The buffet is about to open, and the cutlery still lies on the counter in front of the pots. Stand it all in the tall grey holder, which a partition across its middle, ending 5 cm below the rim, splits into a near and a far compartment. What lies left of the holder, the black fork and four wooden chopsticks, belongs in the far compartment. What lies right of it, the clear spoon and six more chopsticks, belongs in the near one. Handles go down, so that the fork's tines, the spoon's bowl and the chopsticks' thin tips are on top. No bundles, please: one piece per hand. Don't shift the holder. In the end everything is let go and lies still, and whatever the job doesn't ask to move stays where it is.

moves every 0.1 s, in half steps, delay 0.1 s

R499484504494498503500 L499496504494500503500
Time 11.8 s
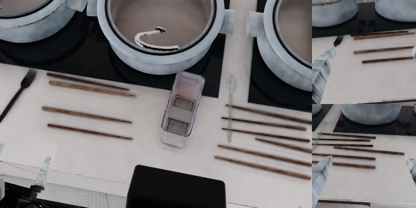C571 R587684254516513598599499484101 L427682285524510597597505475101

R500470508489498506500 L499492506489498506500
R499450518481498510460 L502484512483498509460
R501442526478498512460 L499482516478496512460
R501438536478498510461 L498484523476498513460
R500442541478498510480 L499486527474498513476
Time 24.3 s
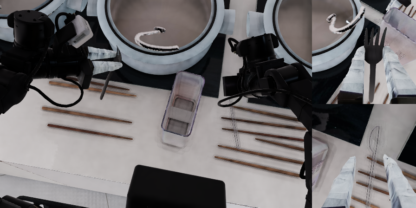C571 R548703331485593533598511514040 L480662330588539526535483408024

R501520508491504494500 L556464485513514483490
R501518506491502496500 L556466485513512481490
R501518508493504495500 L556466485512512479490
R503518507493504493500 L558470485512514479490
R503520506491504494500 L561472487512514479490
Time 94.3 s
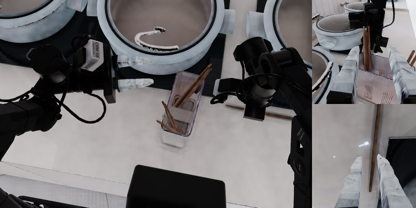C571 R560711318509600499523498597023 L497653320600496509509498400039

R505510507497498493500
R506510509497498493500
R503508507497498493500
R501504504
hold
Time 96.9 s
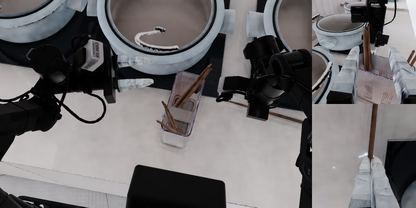C571 R558705317493600503524499597005 L497653320600496509509498400039

R478392480517510535495
R472390483518508533495
R470392481518508531495
R464392482518508533495
R462394481520508531495
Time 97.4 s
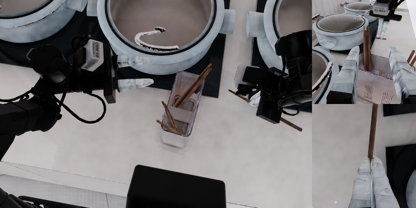C571 R551681313464592517533495594005 L497653320600496509509498400039

R456400480520506531495
R448400481522506530495
R446404482522506530495
R443406480520504531495
R443408480520504531495
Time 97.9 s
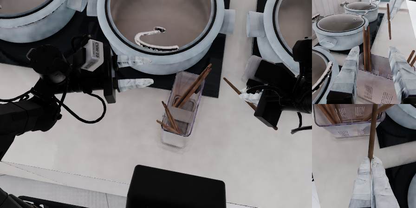C571 R539658310443575533542492590005 L497653320600496509509498400039

R441408481520506531495
R443414478520506533495
R443418478520504533495
R447432477518504533495
R447442477518504533495
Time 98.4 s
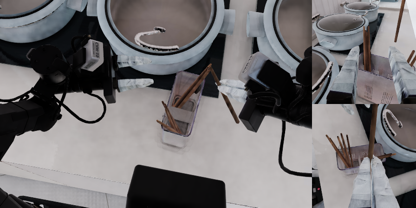C571 R524638306427550547550492586005 L497653320600496509509498400039

R456458480517506535495
R460466481517506535496
R475482484511504526495
R483490485508502519495
R488490490507502517495
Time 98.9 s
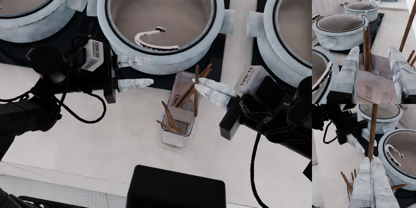C571 R514629304420523555556497583005 L497653320600496509509498400039

R492490489506500511495
R499492492
R503490493
R503488495
R503488495
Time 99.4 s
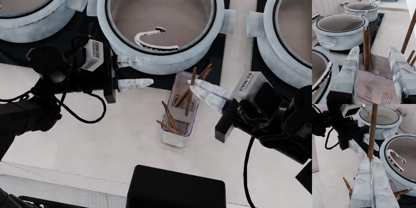C571 R513629303419517556557498582005 L497653320600496509509498400039

R503490495
R503492495
R502496498
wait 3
R496526501
R492552501502500498495
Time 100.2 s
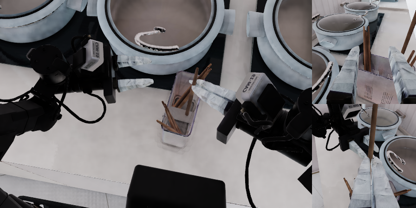C571 R513628302419516556557497582005 L497653320600496509509498400039

R490576502500500492495
R490580502500500490495
R490580502498500490495
R490582502498500490496
R490582502498500490495
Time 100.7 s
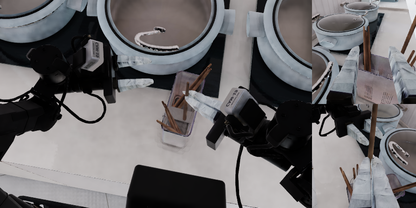C571 R511644303420518557557494582005 L497653320600496509509498400039

R488582500498500490495
R488582502498500490495
R490582500498500490495
R490582502498500490495
R490578500498500490495
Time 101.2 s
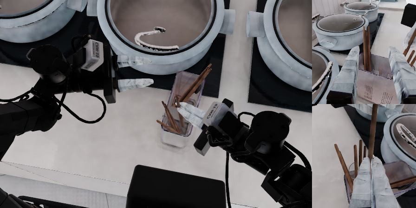C571 R509662303422524558557490581005 L497653320600496509509498400039

R494560501499500492495
R496542499499500494496
R498520500499500496514
R498508500500498498511
R498502500500498500508
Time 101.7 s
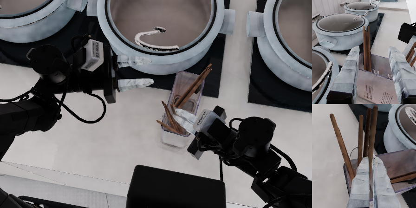C571 R508672303423527558557488581011 L497653320600496509509498400039

hold
R500504502
R500504502
R512492490
R527478479
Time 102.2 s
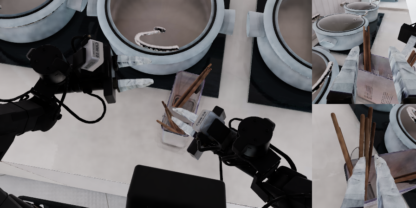C571 R508672303423528557556488582015 L497653320600496509509498400039

R539456470505500503500
R543442469508500509500
R546434465510500512500
R550430462510500512500
R548434462509498515524
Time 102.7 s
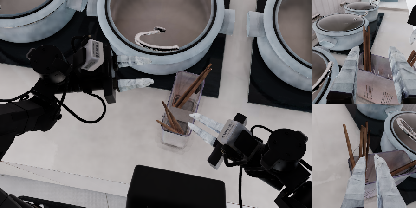C571 R517660296421520558556487582015 L497653320600496509509498400039

R543440468509498515524
R534458475508500511513
R527468481506500511500
R514484489503500506500
R507494497
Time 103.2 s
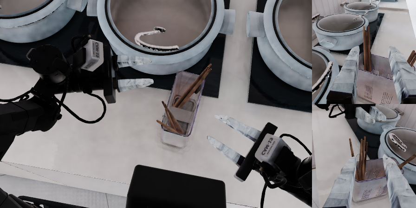C571 R525649290419508557556487582039 L497653320600496509509498400039

hold
hold
hold
hold
hold
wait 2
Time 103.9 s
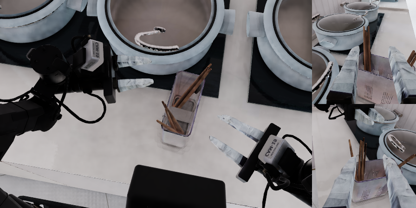C571 R525648289419507558557487581039 L497653320600496509509498400039

hold
hold
hold
hold
hold
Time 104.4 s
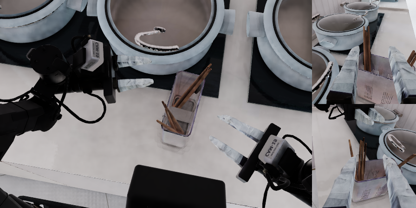C571 R525648289419507558557487581039 L497653320600496509509498400039

done
